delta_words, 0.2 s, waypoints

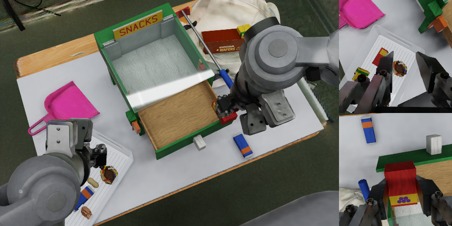R 132 765 320, -11 99 11, -91 -5 -42, 36. L -165 758 238, 3 87 50, 100 0 -5, 30. Camera 979, 0 92 39, 100 0 0

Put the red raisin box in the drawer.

R left 22 down 2 away 27 tipaway 1 ccw 1 tipright 1 close 13 L right 0 open 1
